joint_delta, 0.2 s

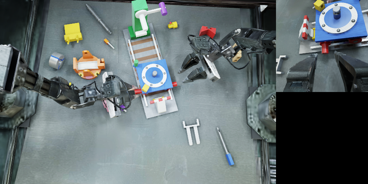R joints -49 6 48 -101 -57 61, 103 -138 68, -42 73 -54, 91 31 -28, 30. L joints -2 20 51 -22 -54 10, 46 20 36, 25 -90 -35, 97 26 4, 16. Camera -184 7 948, 25 1 -97, 5 -100 1

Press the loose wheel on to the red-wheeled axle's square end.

R500500500500500500501 L489522511497476489484
